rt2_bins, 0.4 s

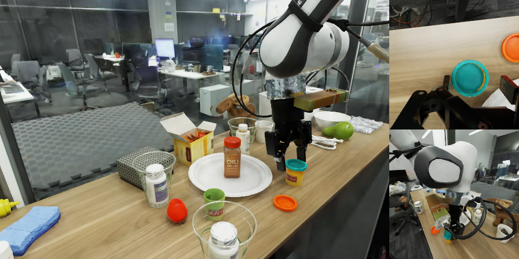R 490 -121 53, -22 7 -97, 27 96 1, 69. Camera 298 433 368, 64 -68 -37, -74 -67 -4

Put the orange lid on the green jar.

0 121 167 129 120 103 129 44
